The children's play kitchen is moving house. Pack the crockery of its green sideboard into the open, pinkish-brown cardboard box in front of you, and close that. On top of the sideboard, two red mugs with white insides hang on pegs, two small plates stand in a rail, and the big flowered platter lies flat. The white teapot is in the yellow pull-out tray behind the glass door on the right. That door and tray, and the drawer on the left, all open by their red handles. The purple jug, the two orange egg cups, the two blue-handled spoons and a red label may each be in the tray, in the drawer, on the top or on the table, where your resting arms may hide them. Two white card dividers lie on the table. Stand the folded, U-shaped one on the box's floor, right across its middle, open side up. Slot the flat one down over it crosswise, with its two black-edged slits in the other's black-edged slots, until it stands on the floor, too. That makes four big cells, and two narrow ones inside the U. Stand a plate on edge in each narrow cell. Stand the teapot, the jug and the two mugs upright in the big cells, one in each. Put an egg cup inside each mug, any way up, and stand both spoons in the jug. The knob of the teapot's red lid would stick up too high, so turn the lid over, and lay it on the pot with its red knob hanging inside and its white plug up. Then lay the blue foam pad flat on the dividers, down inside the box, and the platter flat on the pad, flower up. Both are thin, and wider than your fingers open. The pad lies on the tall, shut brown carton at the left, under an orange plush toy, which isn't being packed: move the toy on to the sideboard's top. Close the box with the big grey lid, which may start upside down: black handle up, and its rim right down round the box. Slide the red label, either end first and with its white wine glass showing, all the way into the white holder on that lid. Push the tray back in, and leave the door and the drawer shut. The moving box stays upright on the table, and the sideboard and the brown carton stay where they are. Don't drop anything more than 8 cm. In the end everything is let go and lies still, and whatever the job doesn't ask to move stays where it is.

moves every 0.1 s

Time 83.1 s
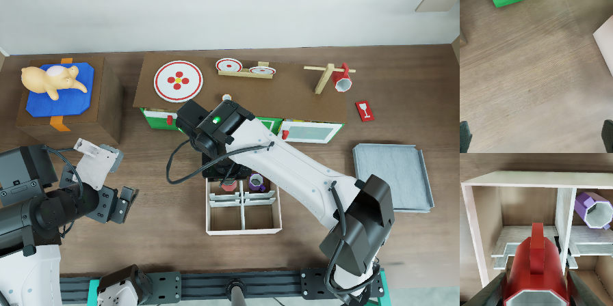C569 R502660298504600496600496503038 L444642288520587544592499462092

R493490507504501504500
R494491506504500504500
R495491506503500503500
R497492504502500502500
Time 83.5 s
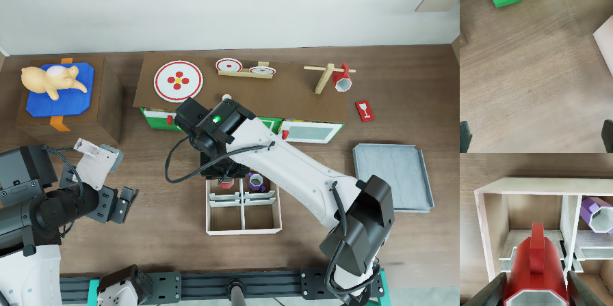C569 R501659299502600498600498503038 L444642288520587544592499462092

R499494502
R501497501
R501498500
R501498500
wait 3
R502507502
R503515503499500501500
R505526501
